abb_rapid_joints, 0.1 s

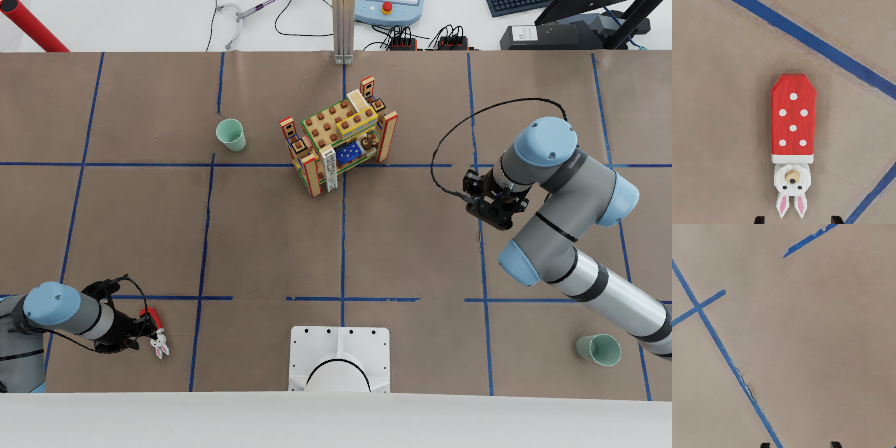R joints 49 -72 129 -115 121 262, 406 -322 242, 0 0 -100, 52 86 0, 44. L joints -12 -55 -121 -147 -113 -113, 92 491 90, -26 -15 -95, 48 -88 1, 48. Camera 143 -10 1103, 24 2 -97, 1 -100 -2
T_ROB_R: MoveAbsJ [48.7,-72.3,128.7,-114.6,121.3,261.7], vmax, fine, tool0;
T_ROB_R: g_MoveTo 44.4;
T_ROB_L: MoveAbsJ [-12.0,-54.6,-120.9,-147.4,-113.5,-112.6], vmax, fine, tool0;
T_ROB_L: g_MoveTo 47.6;

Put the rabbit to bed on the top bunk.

T_ROB_R: g_MoveTo 44.7;
T_ROB_L: MoveAbsJ [-12.2,-54.5,-120.9,-147.3,-113.8,-112.4], vmax, fine, tool0;
T_ROB_L: g_MoveTo 47.8;
